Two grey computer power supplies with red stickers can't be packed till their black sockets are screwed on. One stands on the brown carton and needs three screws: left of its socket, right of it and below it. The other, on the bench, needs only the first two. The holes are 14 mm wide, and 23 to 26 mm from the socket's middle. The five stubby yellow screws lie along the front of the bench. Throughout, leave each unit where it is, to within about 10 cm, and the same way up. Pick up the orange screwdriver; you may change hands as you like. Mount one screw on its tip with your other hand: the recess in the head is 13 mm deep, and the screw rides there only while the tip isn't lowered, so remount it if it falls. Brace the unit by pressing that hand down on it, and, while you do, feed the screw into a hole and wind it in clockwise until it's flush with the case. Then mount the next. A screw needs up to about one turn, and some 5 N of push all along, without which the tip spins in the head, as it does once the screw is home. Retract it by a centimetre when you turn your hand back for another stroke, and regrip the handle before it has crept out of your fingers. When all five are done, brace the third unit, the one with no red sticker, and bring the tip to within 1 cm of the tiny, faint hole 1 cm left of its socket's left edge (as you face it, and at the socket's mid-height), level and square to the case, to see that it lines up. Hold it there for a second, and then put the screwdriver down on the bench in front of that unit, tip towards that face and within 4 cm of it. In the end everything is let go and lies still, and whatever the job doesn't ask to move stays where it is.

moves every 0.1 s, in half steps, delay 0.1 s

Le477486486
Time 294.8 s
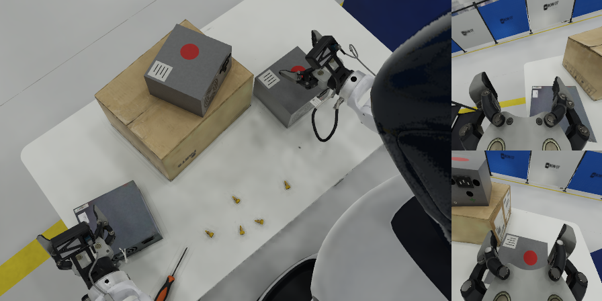C569 R539721397426513566564484575109e645700303 L422712300444511582582519554108e506693185

Le454472474
Le443464471
L503504503e442460476
L503502503e441458480
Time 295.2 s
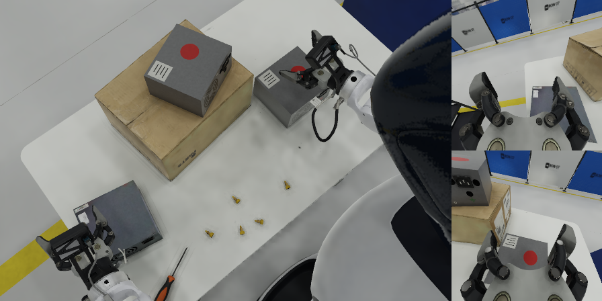C569 R539721397426513566564484575109e645700303 L422712299443511581582518555108e499688181

L503502503e440458484
Le433450486
L500504497e428442490
L498504493e425438493
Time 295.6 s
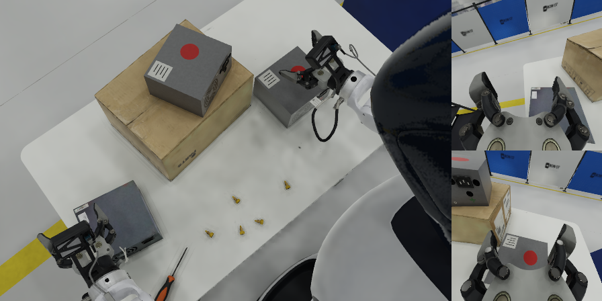C569 R539721397426513566564484575109e645700303 L423711301444510582582518554108e489681179

L496506492e423434499
L495506491e424432504
L493506489e426430511
L490506487e428428515
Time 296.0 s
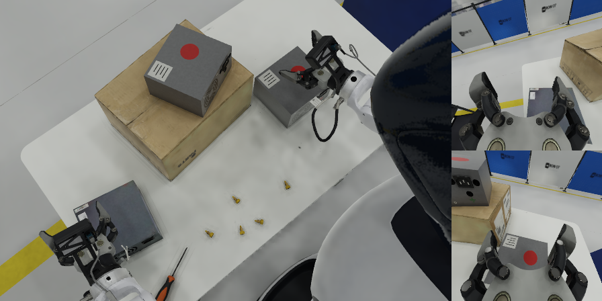C569 R539721397426513566564484575109e645700303 L424711302445510583583517553108e478672179

L488506483e431428521
L485504480496496502500e434426526
L484506479496494502500e435424532
L482504477496494502500e431418542
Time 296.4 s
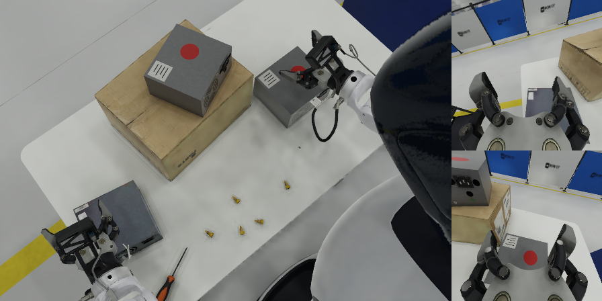C569 R539721397426513566564484575109e645700303 L425711302446510583583517552108e469664182

L484504479496494502500e427410554
L478504474496492502500e422398565
L471504466495492503500e419388576
L465504458493490505500e416376589
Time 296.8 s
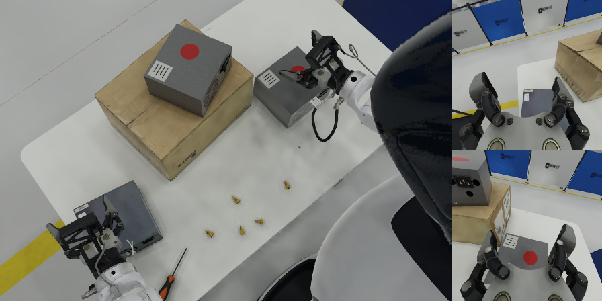C569 R539721397426513566564484575109e645700303 L427711305448510585585515550108e464661186

L457504451492488506500e418372593
L451504443491486508500e425378584
L445504438491484508500e432382576
L440504432490482509500e439388567
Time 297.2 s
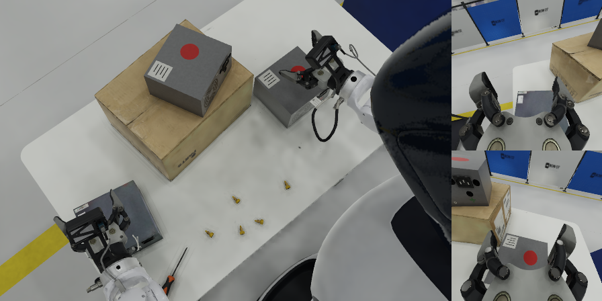C569 R539721397426513566564484575109e645700303 L431711308451509587587513548108e460658191

L434504427488482511500e447396557
L430504424488480511500e453402550
L426502423487480513500e458410541
L425502422487480513500e465416533
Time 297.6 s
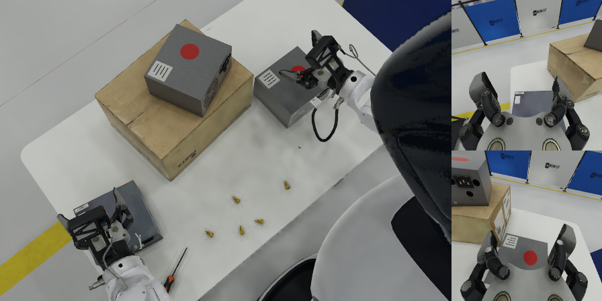C569 R539721397426513566564484575109e645700303 L432711309452509587587512547108e457654195

L423502420487478513500e472424524
L425500422487478513500e479434516
L426500423488480511500e482442509
L431502427491480511500
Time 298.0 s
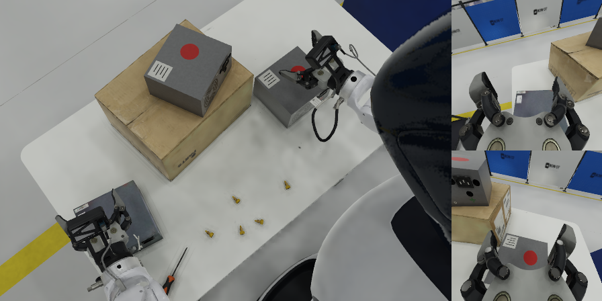C569 R539721397426513566564484575109e645700303 L431712308451510587587513547108e454650199

L437502432491480511500
L441506433491480508500e495468493
L446508437492482506500e495470493
L449504442492484506500
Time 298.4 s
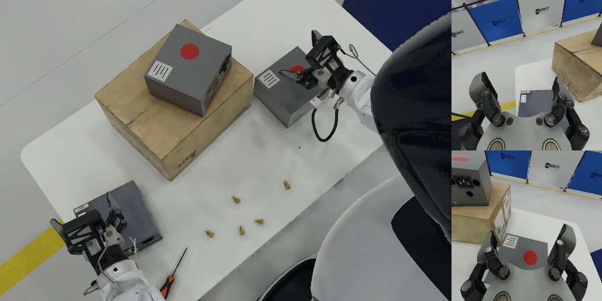C569 R539721397426513566564484575109e645700303 L429711307450509586586515548108e453647200

L449506439493482505500
L447506438493482505500
L466514453493488502500
L481516466493492502500
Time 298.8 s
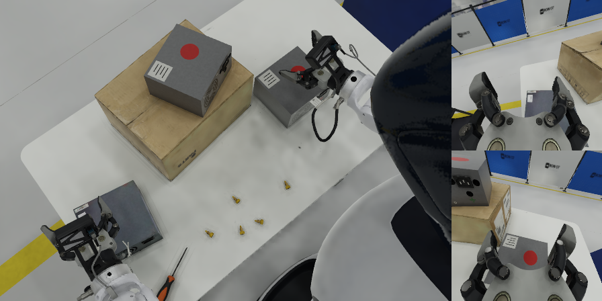C569 R539721397426513566564484575109e645700303 L424710303446509584583517552108e453645199

L489512478494496501500
L495506488
L498504493
L501504496
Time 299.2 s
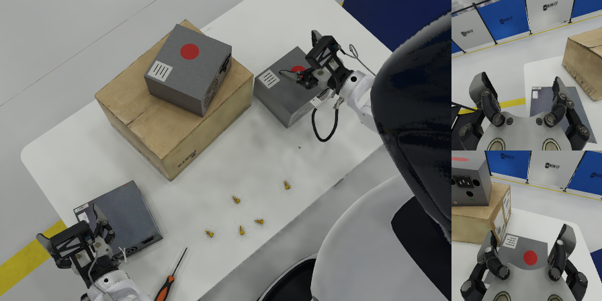C569 R539721397426513566564484575109e645700303 L422711300444511582582519554108e453644199

hold
hold
hold
hold
R505504488500498500460 L505506497496502499460
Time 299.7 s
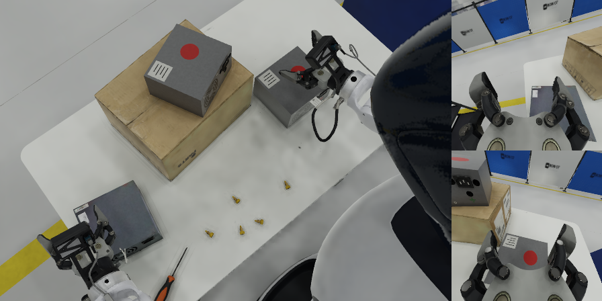C569 R539721397426513566564484575109e646700303 L423712300444511582582519554108e453644198

R509508474501498498460 L511510493491506498460
R516514453503496500460 L520518488484510497460
R523518438503494500463 L527524483480512496465
R522522443501494498475 L524520486483512496477
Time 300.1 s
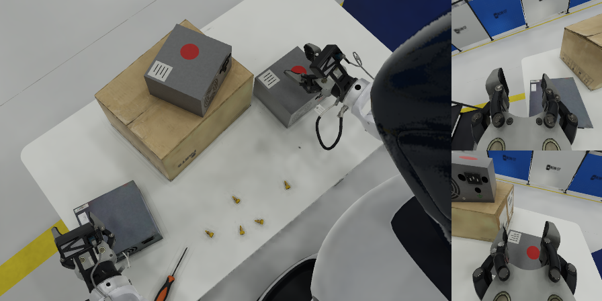C569 R541723391425512565562483576058e649698300 L426715298448520583585522547059e453642196

R520520444501494498489 L523520485480512496489
R521520437504494498500 L527524483477514496500
R520522439503494500500 L526522485481512495500
R521522437501494498500 L526524485480514496500
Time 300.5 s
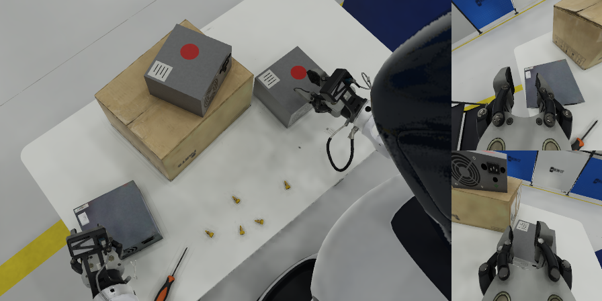C569 R545726379422511562559481578041e655694293 L431721295457534584590526535043e454638192

R522522435503494497500 L530528483475516495500
R519520446501494498500 L523520485480512496500
R519520446501494498500 L526520485480514496500
R523520438503494500500 L535530480474518494500
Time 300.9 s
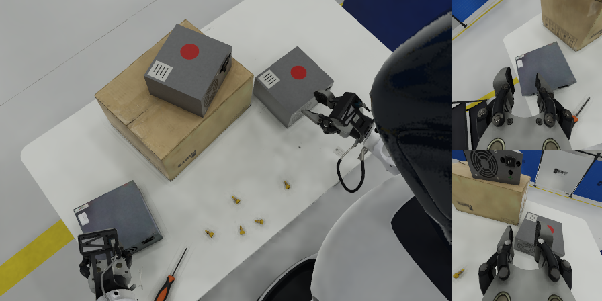C569 R550730367420510559556479580041e659690288 L437727291467549581594528521043e456635189

R516516453 L523520485483512496500
R517518454501496498500 L523520488481512497500
R520518444503494500500 L535534480473518495500
R523526438501494498500 L540536476470520493500
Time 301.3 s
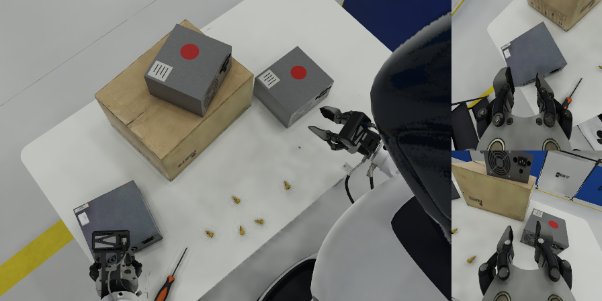C569 R553732357417508556553477582041e663686284 L444733287478564574596526506043e456634187

R520524444501494498500 L538534477468520494500
R519520448501494498500 L539534478468520494500
R518518453 L542536480468522494500
R516516459500496497500 L542536480468522494500
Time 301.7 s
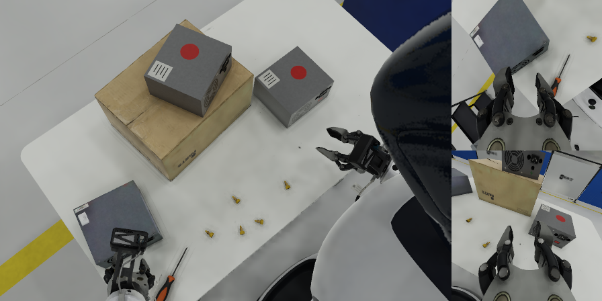C569 R557736347415508552549475583041e665682280 L452742281491581558597520487043e456633189

R512514463 L541536479468522494500
R511512468501496498500 L538536479471522494500
R511512471 L534532481474520494500
R509510479 L524524486480514496500
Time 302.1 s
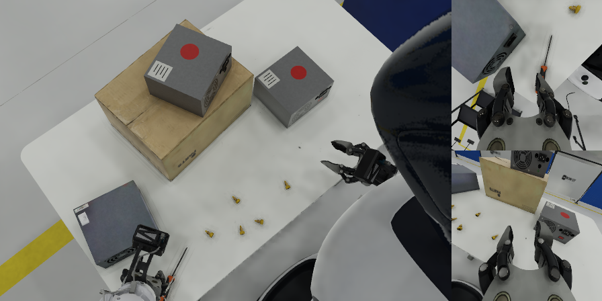C569 R559738340414508550547474584041e666680278 L461750276503592540594511468043e453632197

R506506484 L519518490484510497500
R503504487502498501500 L517518488486510498500
R505504488 L516516490487510500500
R505506491 L515514492488508498500
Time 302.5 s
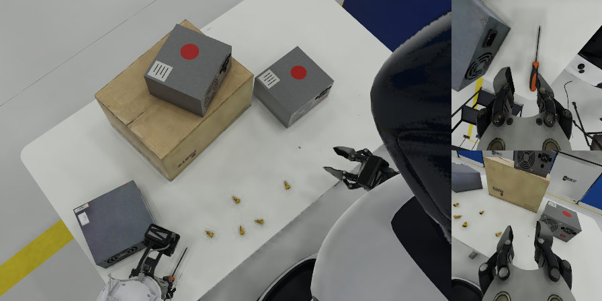C569 R560739337413507550546474585041e667679278 L465753274507596529592505460043e451632203

R502504491 L511512493491506498500
R501504493 L507510495493504499500
R503504490 L508510494493504499500
R506504487501498498500 L511510493491506498500
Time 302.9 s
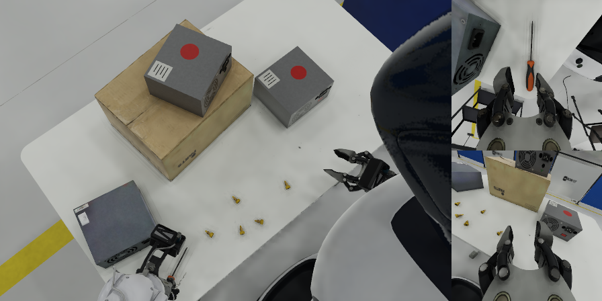C569 R561740336413507549546474585041e667679277 L467755272509597522590502457043e450633207

R506506487 L511510493491506498500
R504504493 L507508498
R501502496 L503504500
hold
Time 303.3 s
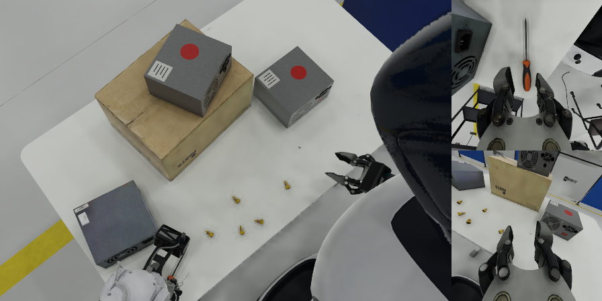C569 R561740334413508549545473585041e667678277 L469757271511598518589499455043e449633210

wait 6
L503512503
L505526504
L506542505
L508550506
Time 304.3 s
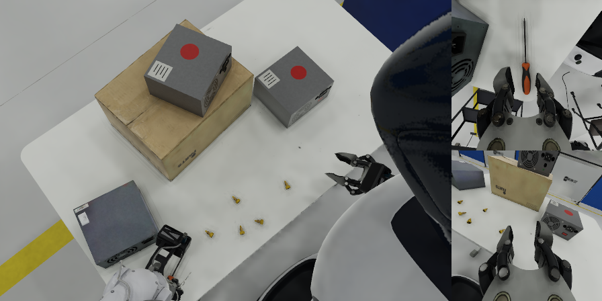C569 R561740334413508549545473585041e667678277 L469760272511598518589499454043e449635212

L506542505
L505530504
L500516503500498500460
L502508501500498500460
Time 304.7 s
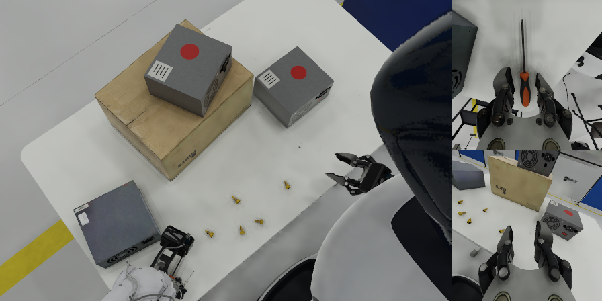C569 R561740334413508549545473585041e667678277 L470768272511598517589498455036e449639218

L499502502501500498471
L499500502501500498484
L500500500502500501484
L500500500502500501484
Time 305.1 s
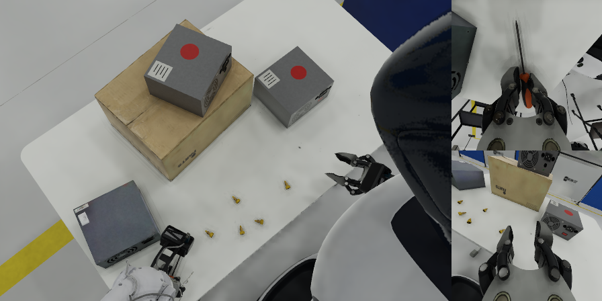C569 R561740334413508549545473585041e667678277 L471768273511598518589498455017e449640218

R491500492 L502488501500498500490
R480500483 L503474503
R480500483 L515456520501488498490
R482498490 L527446533503478497490
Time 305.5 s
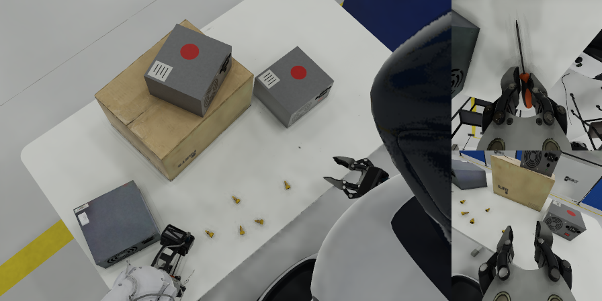C569 R560741331413508548545473585041e667678276 L471765273511598517590498457017e449639217

R490498497 L521462531503486497490
R491498498 L526472535503484497490
R490498497 L535470542503474497490
R488498495 L541472542504480495490
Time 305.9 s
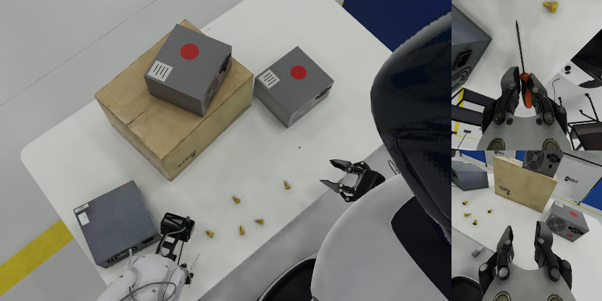C569 R558741329413508548545473585041e666679275 L476758280510598520596496472017e449637217

R488498495 L542474540502478494490
R488498495 L543472546501472496490
R490498497 L541474542501480496490
R490498497 L544478541502478494490
